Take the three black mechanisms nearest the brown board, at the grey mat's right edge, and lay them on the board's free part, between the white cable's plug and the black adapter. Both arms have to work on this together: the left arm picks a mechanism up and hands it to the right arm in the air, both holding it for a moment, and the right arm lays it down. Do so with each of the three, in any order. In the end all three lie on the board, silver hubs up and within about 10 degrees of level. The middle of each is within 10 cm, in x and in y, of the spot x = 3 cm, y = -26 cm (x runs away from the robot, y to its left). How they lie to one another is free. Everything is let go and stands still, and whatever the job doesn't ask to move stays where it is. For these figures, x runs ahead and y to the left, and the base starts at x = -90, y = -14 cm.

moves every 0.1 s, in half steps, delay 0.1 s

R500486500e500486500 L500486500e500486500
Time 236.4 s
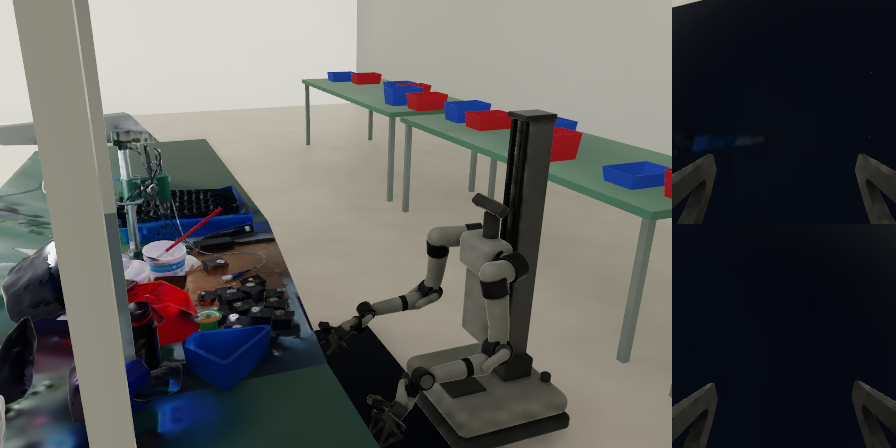C520 R480831780428569488465480592089e593774808 L526827645435567463469522593089e633773693

R499470497e500472500 L497470503e497472501
R499458496e500460500 L495456502e497460501
R499454497e498456499 L495452502e497456501
R499454497e498456499 L495452502e498456499
R498454495e498456499 L495452502e498456499
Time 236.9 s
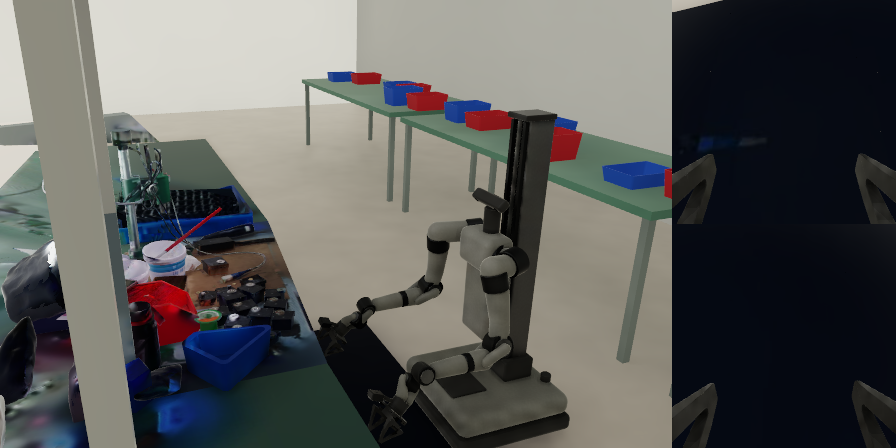C520 R480826780428569488465480592089e593769808 L526823645436567463469522593089e633769693

R499454497e500456500 L494452504e497456501
R499454497e500456500 L495452502e497456501
R499454497e498454499 L494452504e497456501
R499454497e500456500 L495452502e498456499
R499454497e500456500 L495452502e498456499
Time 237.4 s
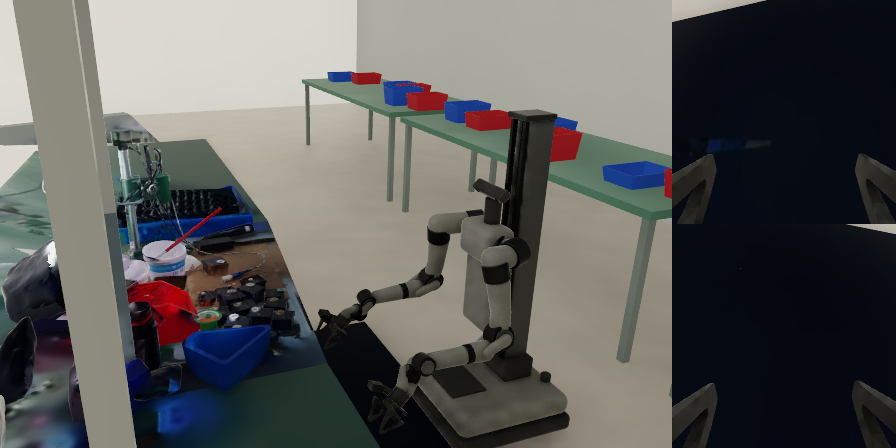C520 R480816780428569488465480592089e593760808 L526813645436567463469522593089e633759693

R499454497e498456499 L497452503e497456501
R499452497e500454500 L496452505e497456501
R499454497e500454500 L497454503e497454501
R499454497e498456499 L497454503e498456499
R499454497e500456500 L495452502e498456499
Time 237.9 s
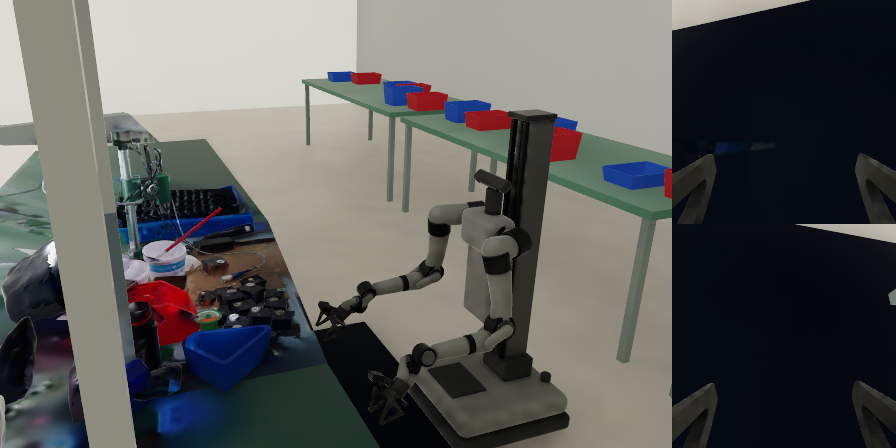C520 R480807780428569488465480592089e593751808 L526804645436567463469522593089e633750693

R499454497e500456500 L495452502e497456501
R499454497e498456499 L495452502e497456501
R499454496e500456500 L495452502e497456501
R499454496e498456499 L497452503e498454499
R498454499e500454500 L497452503e498454499
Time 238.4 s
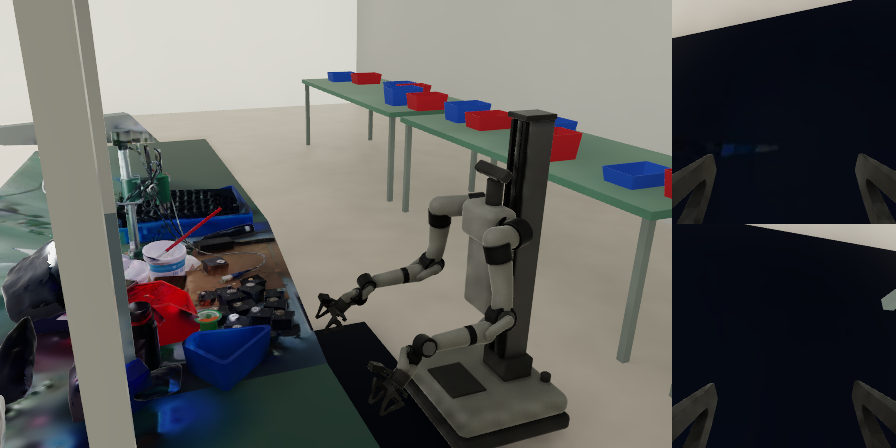C520 R480800780428569488465480592089e593743808 L526797645436567463469522592089e633743693

R498454499e500454500 L495452502e497454501
R498454499e500456500 L495454502e497456501
R498454499e500456500 L494452504e497456501
R499456497e500456500 L494452504e498456499
R501456498e500456500 L495452502e498456499
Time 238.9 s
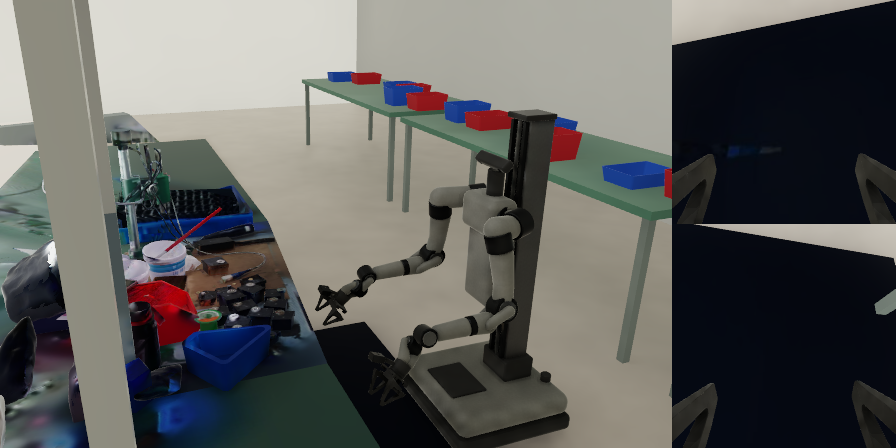C520 R480790780428569488465480592089e593734808 L526787645436567463469522592089e633733693

R500454500e500456500 L497452503e497456501
R498454499e500454500 L496454505e497456501
R499454497e500454500 L495452502e497454501
R499454497e500456500 L494452504e497456501
R500454500e500456500 L494452504e498456499
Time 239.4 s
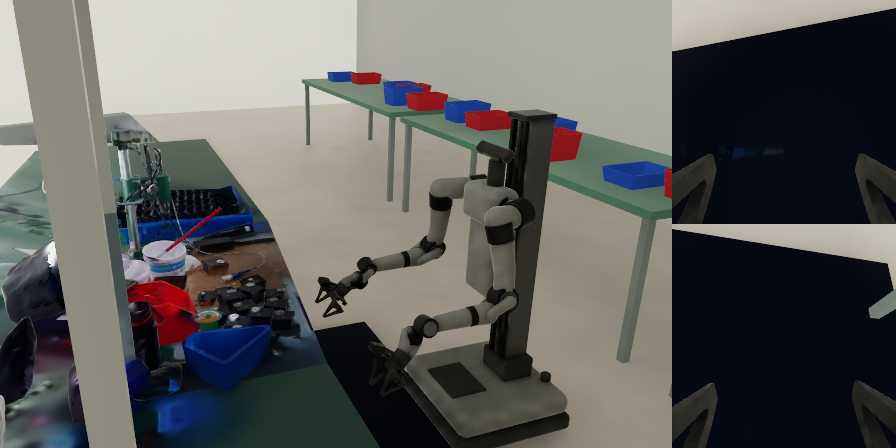C520 R480781780428569488465480592089e593725808 L526778645436567463469522592089e633724693

R500456500e500456500 L497454503e498456499
R499454497e500454500 L497452503e497456501
R499454497e498454499 L494452504e497454501
R499454497e500456500 L494454504e497456501
R498454499e500456500 L495452502e498456499
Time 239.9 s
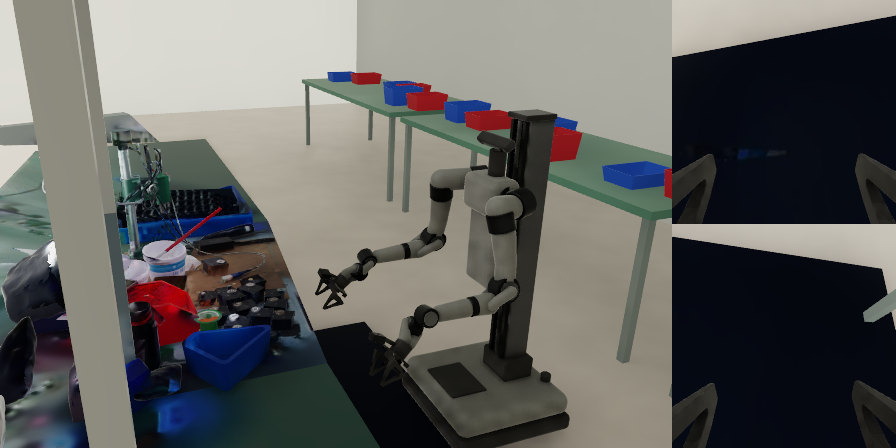C520 R480772780428569488465480592089e593716808 L526769645436567463469522592089e633715693

R498456499e500456500 L495452502e498456499
R499454497e500454500 L494452504e497456501
R501454498e500456500 L496452505e497456501
R500454500e500456500 L496452505e497456501
R498454499e500456500 L495452502e498454499
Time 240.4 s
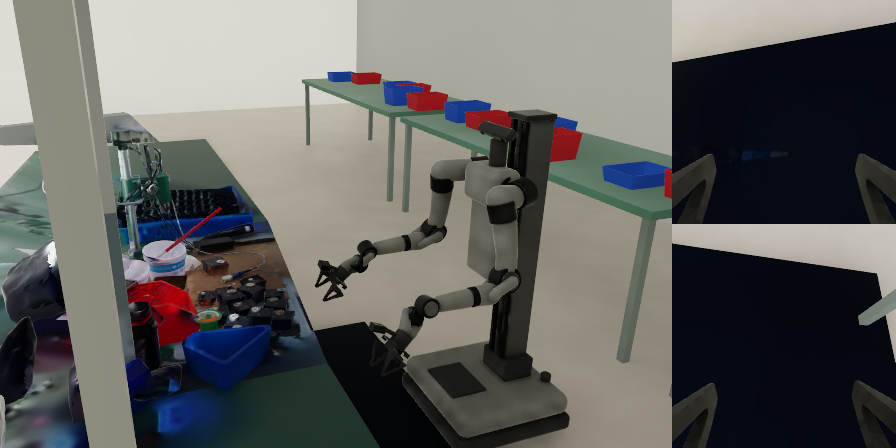C520 R480765780428569488465480592089e593708808 L526762645436567463469522592089e633708693

R498454499e500456500 L495454502e497454501
R499454497e500454500 L497454503e497456501
R499454497e500454500 L496452505e497456501
R498454499e500456500 L495452502e498456499
R500454500e500456500 L495454502e498456499
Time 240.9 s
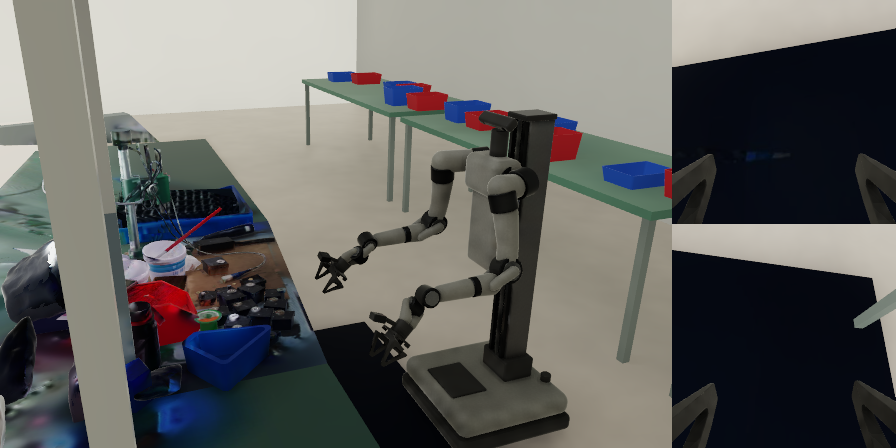C520 R480756780428569488465480592089e593700808 L526753645436567463469522592089e633699693

R501456498e500456500 L494452504e497456501
R499454497e500454500 L494452504e497456501
R498452499e498454499 L496452505e497456501
R498454499e500454500 L497452503e498456499
R498454499e498456499 L495452502e498454499
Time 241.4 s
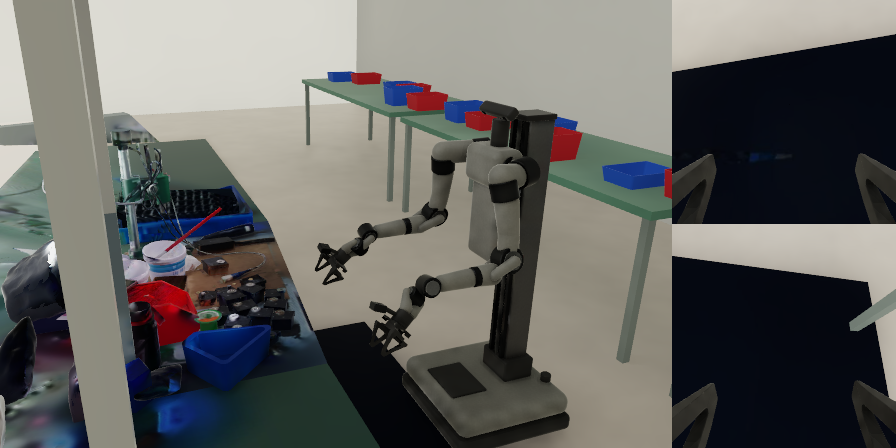C520 R480746780428569488465480592089e593690808 L526743645436567463469522592089e633689693

R500456500e500456500 L495454502e497456501
R498454499e500456500 L494452504e497456501
R499454497e498456499 L496452505e497456501
R499454497e500456500 L497452503e498456499
R500454500e500456500 L495454502e498454499
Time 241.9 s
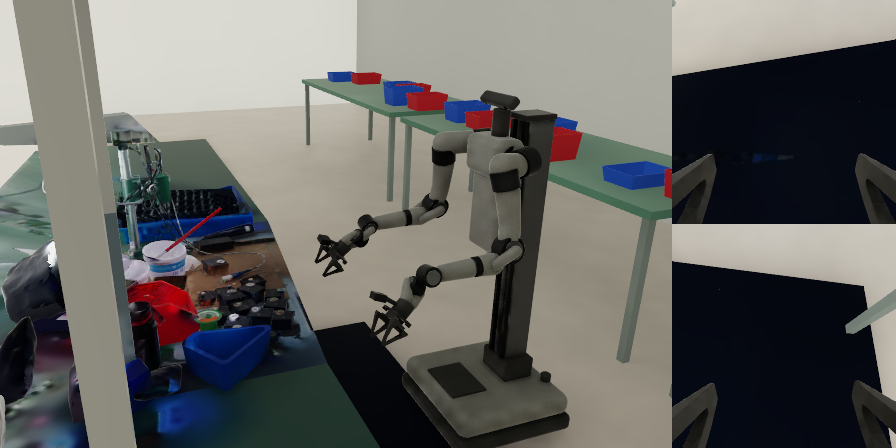C520 R480738780428569488465480592089e593681808 L526734645436567463469522592089e633681693

R498454499e500456500 L494454504e497454501
R499466497e498466499 L494464504e497468501
R499480497e500480500 L496478505e499482502
R498490499e500492500 L496490505e497492501
R498494499e500494500 L495494502e497494501
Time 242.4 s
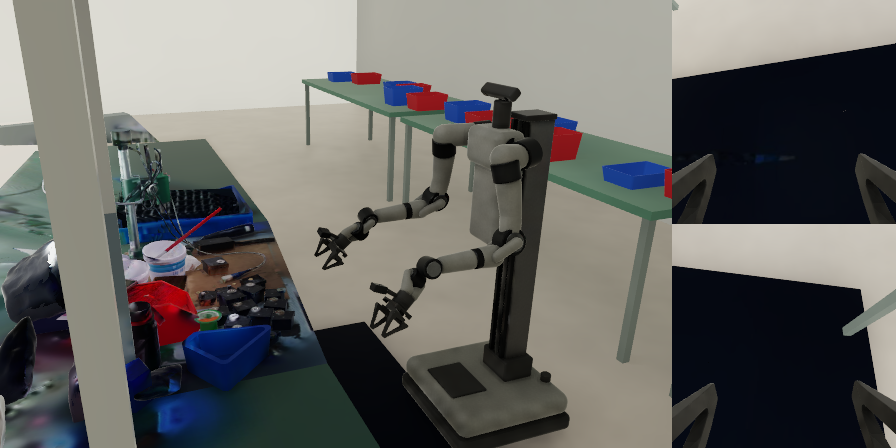C520 R480731780428569488465480592089e593675808 L526728645436567463469522592089e633674693

R498494499e500494500 L495492502e497494501
R498494499e500494500 L497494503e497494501
R500496500 L497496503
R500496500 L497494503
R498496499 L499496502
L500496500
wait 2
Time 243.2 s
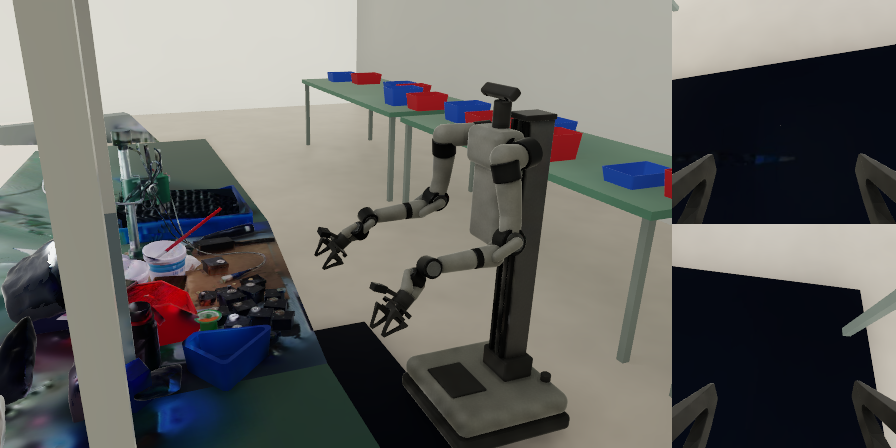C520 R480731780428568488465479592089e593675808 L526728645435566463469522592089e633674693

R502484501e500484500 L500484500e500484500
R500470500e500470500 L500470500e500470500
R500458500e500458500 L500460500e500458500
R500456500e500456500 L500456500e500456500
R500456500e500456500 L500456500e500456500
R500456500e500456500 L500456500e500456500
